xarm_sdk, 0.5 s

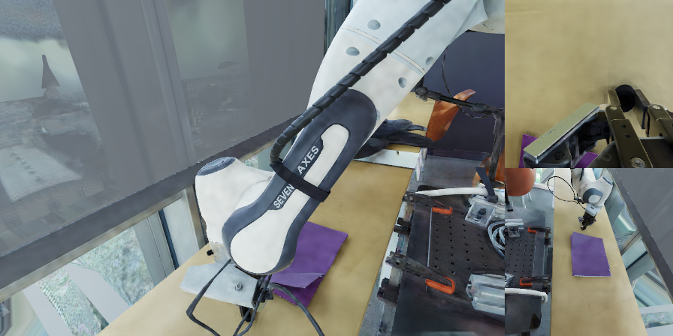R 578 325 19, -8 0 -100, 96 28 -7, 20. Camera 316 579 517, 59 -70 -40, -79 -61 -9
arm.set_servo_cartesian([577.6, 325.5, 18.9, -175.9, -1.4, 106.3])
arm.set_gripper_position(194)

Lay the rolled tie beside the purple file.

arm.set_servo_cartesian([577.0, 322.5, 16.5, -175.7, -0.8, 106.4])
arm.set_gripper_position(427)
